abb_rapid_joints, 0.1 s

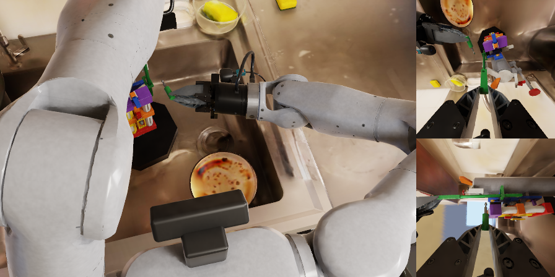R joints -11 -29 -20 -102 154 26 30, 417 -11 329, 26 97 -1, -2 0 -100, 11. L joints -75 -106 76 -91 -27 -44 -16, 483 38 456, 42 -2 -91, 4 100 0, 14. Camera -71 19 1115, 43 -9 -90, -21 -98 0
T_ROB_R: MoveAbsJ [-11.3,-29.5,-20.1,-102.4,153.5,26.1,30.3], vmax, fine, tool0;
T_ROB_R: g_MoveTo 11.5;
T_ROB_L: MoveAbsJ [-75.2,-105.8,75.9,-91.4,-27.0,-44.4,-15.5], vmax, fine, tool0;
T_ROB_L: g_MoveTo 13.8;

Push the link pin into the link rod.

T_ROB_R: MoveAbsJ [-10.9,-30.4,-19.7,-102.6,154.5,25.5,29.3], vmax, fine, tool0;
T_ROB_R: g_MoveTo 0.0;
T_ROB_L: MoveAbsJ [-75.6,-110.9,77.3,-90.5,-41.2,-42.2,-24.7], vmax, fine, tool0;
T_ROB_L: g_MoveTo 0.0;
